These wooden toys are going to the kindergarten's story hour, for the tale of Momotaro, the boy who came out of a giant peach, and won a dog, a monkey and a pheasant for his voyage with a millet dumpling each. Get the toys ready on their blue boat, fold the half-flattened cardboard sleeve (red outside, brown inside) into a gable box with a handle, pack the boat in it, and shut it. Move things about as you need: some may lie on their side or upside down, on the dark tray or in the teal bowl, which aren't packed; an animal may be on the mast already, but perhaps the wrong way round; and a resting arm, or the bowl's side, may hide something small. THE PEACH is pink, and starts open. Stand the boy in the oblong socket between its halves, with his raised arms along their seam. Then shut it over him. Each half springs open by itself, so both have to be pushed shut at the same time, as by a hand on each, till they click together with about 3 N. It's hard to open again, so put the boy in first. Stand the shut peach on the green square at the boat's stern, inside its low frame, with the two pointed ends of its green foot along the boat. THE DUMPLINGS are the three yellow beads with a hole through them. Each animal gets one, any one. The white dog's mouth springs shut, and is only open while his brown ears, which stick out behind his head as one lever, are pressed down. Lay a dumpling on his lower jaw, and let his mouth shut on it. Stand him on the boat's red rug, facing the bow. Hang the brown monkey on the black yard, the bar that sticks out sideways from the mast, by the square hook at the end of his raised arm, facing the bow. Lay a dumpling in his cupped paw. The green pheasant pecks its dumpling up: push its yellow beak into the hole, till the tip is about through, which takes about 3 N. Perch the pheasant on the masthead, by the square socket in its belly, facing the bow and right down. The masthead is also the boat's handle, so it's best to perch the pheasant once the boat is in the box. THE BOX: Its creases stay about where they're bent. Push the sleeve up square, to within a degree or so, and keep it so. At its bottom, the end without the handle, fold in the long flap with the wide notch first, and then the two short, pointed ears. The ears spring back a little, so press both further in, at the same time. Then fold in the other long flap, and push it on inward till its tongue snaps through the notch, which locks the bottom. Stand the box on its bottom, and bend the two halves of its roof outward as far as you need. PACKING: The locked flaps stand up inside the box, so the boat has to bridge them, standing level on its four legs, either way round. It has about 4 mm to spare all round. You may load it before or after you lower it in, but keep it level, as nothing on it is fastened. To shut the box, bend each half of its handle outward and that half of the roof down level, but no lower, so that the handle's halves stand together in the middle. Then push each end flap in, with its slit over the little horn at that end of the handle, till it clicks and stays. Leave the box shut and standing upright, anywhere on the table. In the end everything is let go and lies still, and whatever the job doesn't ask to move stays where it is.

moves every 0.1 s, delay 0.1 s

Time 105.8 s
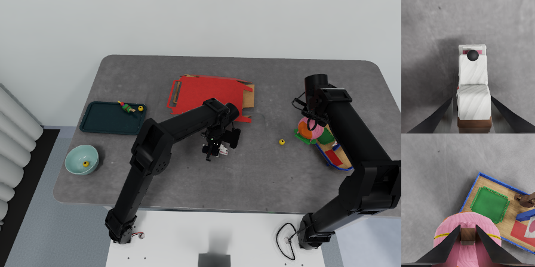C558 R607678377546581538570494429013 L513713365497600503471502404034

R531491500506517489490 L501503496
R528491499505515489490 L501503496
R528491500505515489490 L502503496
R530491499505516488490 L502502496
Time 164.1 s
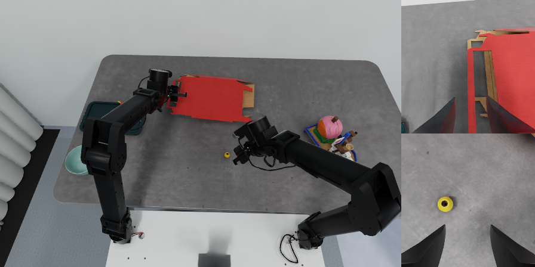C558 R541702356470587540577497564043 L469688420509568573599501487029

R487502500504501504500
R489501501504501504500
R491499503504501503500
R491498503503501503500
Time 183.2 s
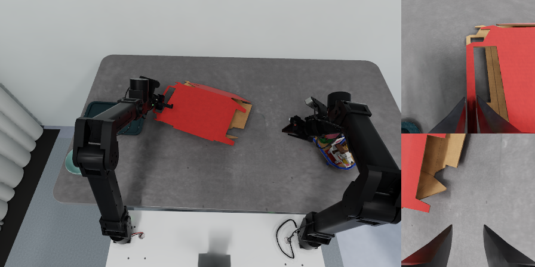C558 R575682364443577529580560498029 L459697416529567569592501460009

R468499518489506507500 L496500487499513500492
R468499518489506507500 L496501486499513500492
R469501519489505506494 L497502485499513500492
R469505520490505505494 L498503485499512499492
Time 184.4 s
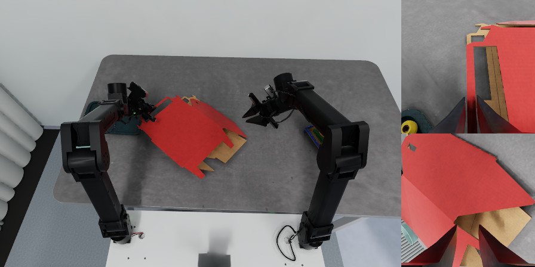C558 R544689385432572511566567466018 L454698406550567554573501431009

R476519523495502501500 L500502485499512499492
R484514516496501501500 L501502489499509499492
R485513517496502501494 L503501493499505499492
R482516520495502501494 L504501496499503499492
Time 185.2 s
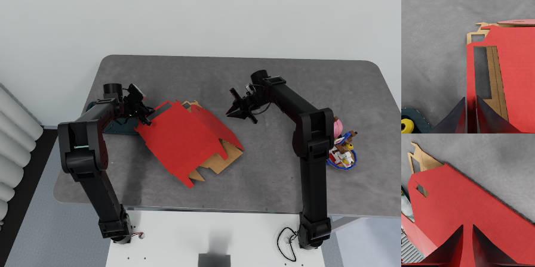C558 R529700398429570504562565456000 L453698403555567549566502425009

R490512510496501499500 L503501497
R491511507497501499500 L503500497
R493508506498501499500 L503500497
R496508506498501499500 L503501497
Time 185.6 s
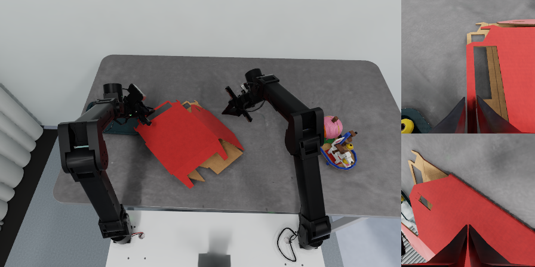C558 R525704402429570503561564453000 L453698403555567549566502425009

R496507505 L503501497
R497507504498501499500 L503501497
R496507504 L503501497
R496508505498500500500 L503500497
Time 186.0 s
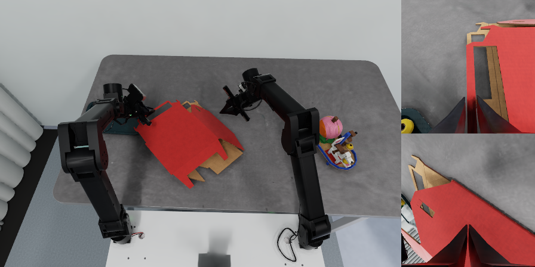C558 R523705404428570502560563452000 L453698403555567549565502424009

R498506503 L503500497
R501505500 L502500498
R502503500 L502500499
R501503501 L502500499
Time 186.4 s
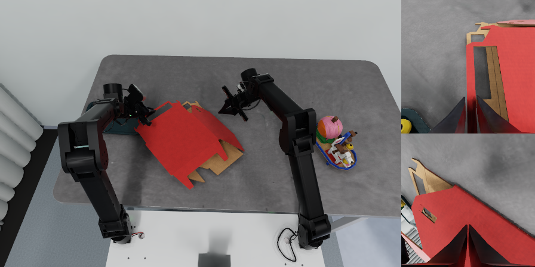C558 R522706404428569501560563451000 L453698403556567549565501424009

R501503501 L501500499
R502503501
R502503501
R502503501 L501500499
R501504500 L501500499
R501504500
R502504501
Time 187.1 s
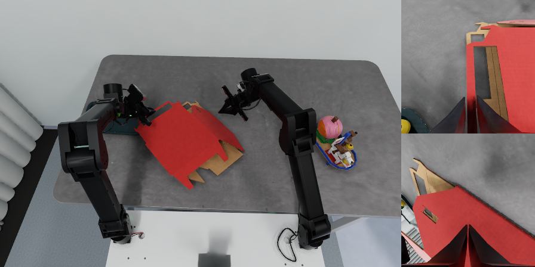C558 R522706404428569501560563451000 L453698402556567548565500424009

R501503501
R501503501
R501503501
R498509499
R494515496
R491516494
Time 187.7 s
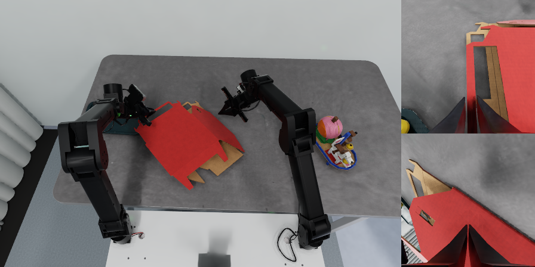C558 R521710403428569499560562450000 L453698402556567548565500424009

R490512496
R498503503503501499500 L507494505
R505498507503502499500 L514489510
R507498506 L517487513
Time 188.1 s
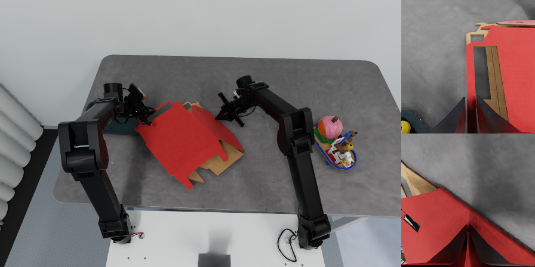C558 R519712402428569500560563450000 L455697404556567548564501423009

R505498505 L518486514
R502500501 L517487514
R501503498 L516487514
R501505498 L517489515
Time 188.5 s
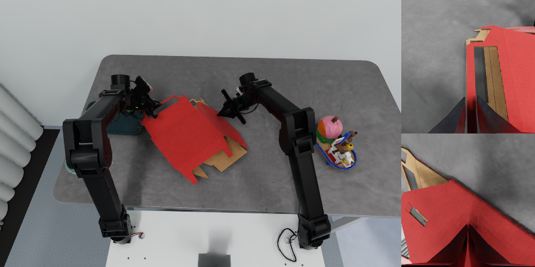C558 R521710405427569504558564450000 L461693408556568547564501423009

R500505497499498498500 L520489517
R499506495498498498500 L516492512
R499509493497498498500 L516495510
R498511493497498498500 L516496510
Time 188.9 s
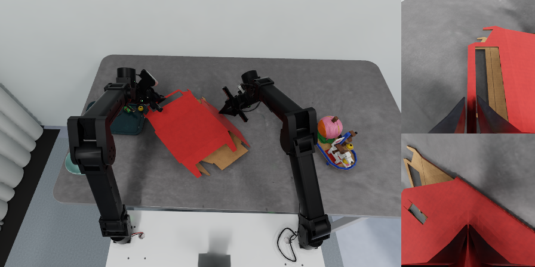C558 R523709406428569505558565451000 L464690413556568548564501423009

R498511493497498498500 L517496511
R497512492497498498500 L514497507
R496513490496497498500 L512498505500500498491
R496513490496497498500 L512499505
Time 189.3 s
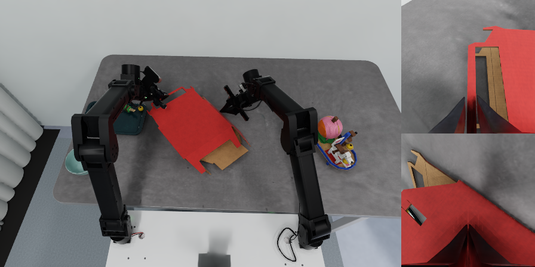C558 R524708408428569506558565452000 L467689415556568548564501423009

R496513490496497498500 L514498506
R496513489496498498500 L514498507
R495514489496498498500 L514498507
R494513488495497498500 L513498506
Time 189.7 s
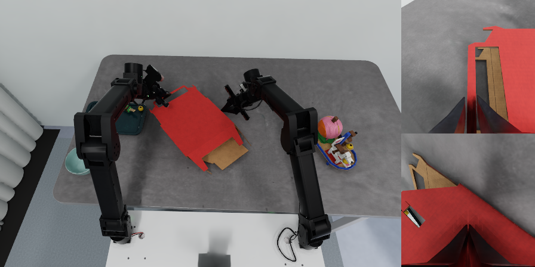C558 R525709409428569507558566452000 L470689417556568548564501423009

R493512487495497498500 L510498504
R493512486495497499500 L508498502
R492511486495497499500 L506499501
R492509487496497500500 L505498502
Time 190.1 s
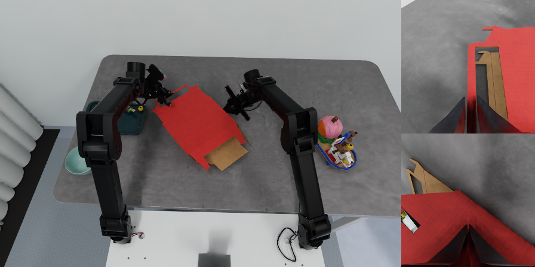C558 R525710408429570506559565451000 L471689418556568547564500423009

R492508488496497500500 L504498502
R493507490496497500500 L504498503
R493505491497497500500 L503499503
R493505491498497500500 L503499503
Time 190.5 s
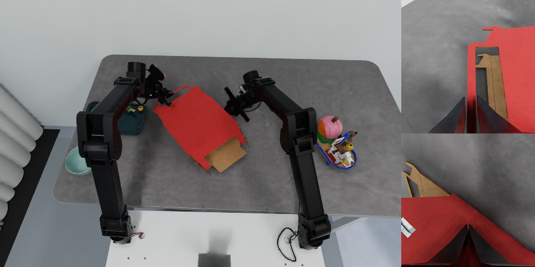C558 R525711407429570505559564451000 L472689418557568547564500423009

R493505491498497500500 L502498503
R493504491498498500500 L502499503
R494504492498498500500 L502499503
R494503493498498500500 L502499503
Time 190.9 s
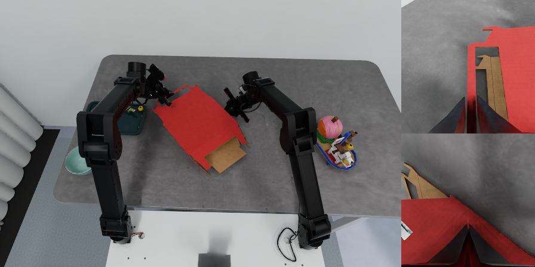C558 R524712407429570504560563451000 L472689418557567547563500423009

R494501493 L501499503
R494501493 L501499503
R495502494 L501499503
R495502494 L501499503
R494502494 L501499503
R494502494 L501499503
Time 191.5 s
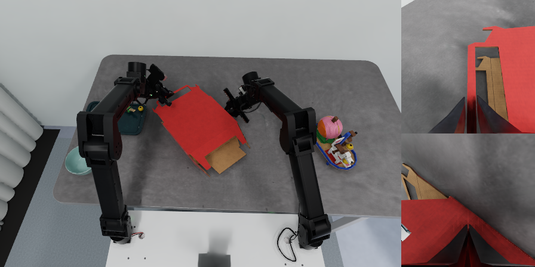C558 R524712407429570504560563450000 L473689418557567547563500423009

R495502494 L500499503
R495502494 L499500502
R495502494
R495502494
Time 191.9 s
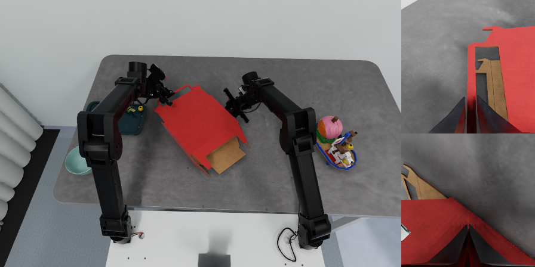C558 R524712407429570504560563451000 L473689418557567547564500423009

R495502494
R496501495
R497501496
R499501498
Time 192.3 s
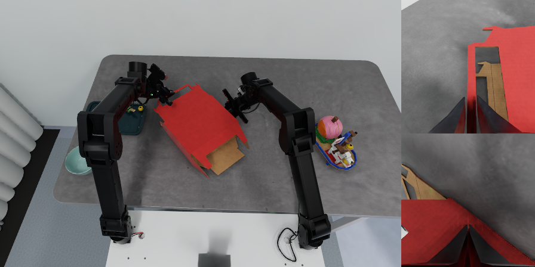C558 R523712405429570503560563451000 L473688418557567547564500423009

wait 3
L500500501
L501500502
hold
hold
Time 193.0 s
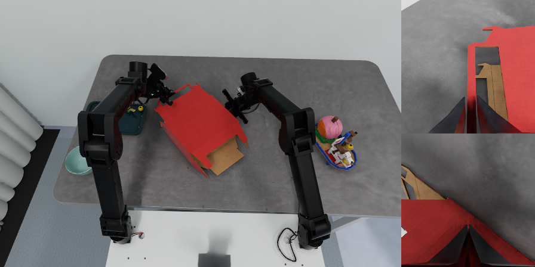C558 R523712405429570502560563451000 L474689418557567547564500423009

hold
hold
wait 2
L501500501
L503500503
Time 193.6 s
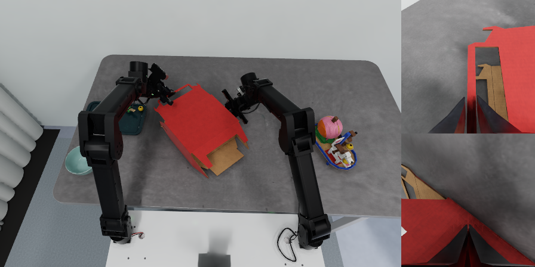C558 R523712405429570502560563451000 L474689419557567547564500423009

L504499503
L505500503
L503500502
hold
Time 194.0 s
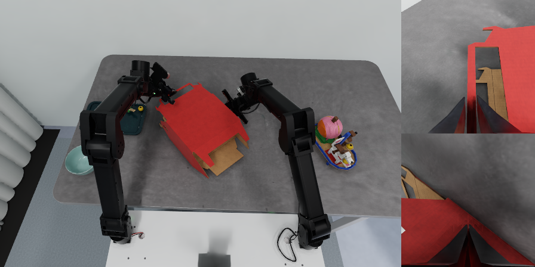C558 R523712405429570502560563451000 L475688420557567548564500423009

hold
hold
R506497505
R512494510
R518493513
